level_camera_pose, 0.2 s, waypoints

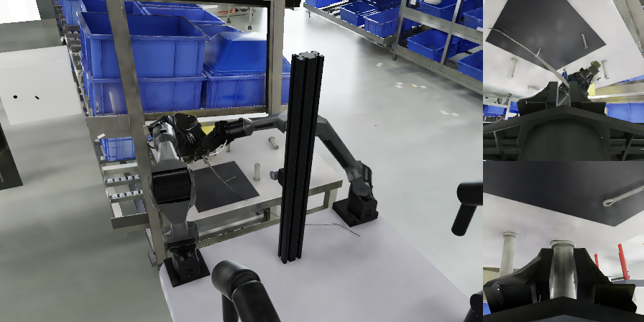R -183 827 1234, -55 73 40, -62 -5 -78, 19. L -158 704 1068, 24 77 59, -93 1 36, 15. Camera 870, 0 56 83, 100 0 0
R454707558445573540438495422019 L460676517524577559407501536015

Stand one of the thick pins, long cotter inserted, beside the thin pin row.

R458708560450576542435499424000 L460676517524577559407501536016
